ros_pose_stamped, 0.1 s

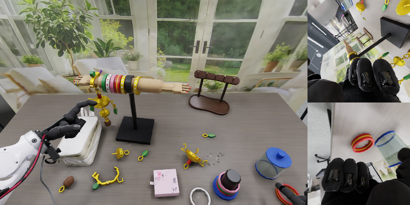R 294 -492 60, 73 7 -68, -2 100 8, 87, tips -57 -98 207, -44 -208 204, -10 -117 108, 4 -115 106, 15 -113 96. L 436 199 258, -11 -99 4, 99 -11 -8, 93, tips -66 102 194, -46 217 193, -8 129 111, 4 125 97, 20 119 86. Camera 87 -21 690, 73 2 -68, 2 -100 -1
right_pose: {position: {x: 0.2941, y: -0.4915, z: 0.0597}, orientation: {x: 0.006, y: 0.916, z: 0.043, w: 0.398}}
right_gripper: {position: 0.0867}
right_thumb: {thumb_x: -0.0567, thumb_y: -0.0977, thumb_z: 0.2073}
right_index: {index_x: -0.0437, index_y: -0.2083, index_z: 0.2041}
right_middle: {middle_x: -0.0096, middle_y: -0.1174, middle_z: 0.1080}
right_ring: {ring_x: 0.0042, ring_y: -0.1154, ring_z: 0.1064}
right_little: {little_x: 0.0151, little_y: -0.1128, little_z: 0.0965}
left_pose: {position: {x: 0.4356, y: 0.1987, z: 0.2579}, orientation: {x: 0.498, y: 0.484, z: -0.556, w: 0.457}}
left_gripper: {position: 0.0930}
left_thumb: {thumb_x: -0.0663, thumb_y: 0.1023, thumb_z: 0.1944}
left_index: {index_x: -0.0462, index_y: 0.2168, index_z: 0.1926}
left_middle: {middle_x: -0.0081, middle_y: 0.1287, middle_z: 0.1110}
left_ring: {ring_x: 0.0043, ring_y: 0.1251, ring_z: 0.0965}
left_little: {little_x: 0.0203, little_y: 0.1186, little_z: 0.0862}

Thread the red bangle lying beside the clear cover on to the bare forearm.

right_pose: {position: {x: 0.2928, y: -0.5016, z: 0.0502}, orientation: {x: 0.003, y: 0.922, z: 0.023, w: 0.387}}
right_gripper: {position: 0.0888}
right_thumb: {thumb_x: -0.0561, thumb_y: -0.0981, thumb_z: 0.2074}
right_index: {index_x: -0.0430, index_y: -0.2078, index_z: 0.2043}
right_middle: {middle_x: -0.0097, middle_y: -0.1175, middle_z: 0.1080}
left_little: {little_x: 0.0202, little_y: 0.1187, little_z: 0.0862}
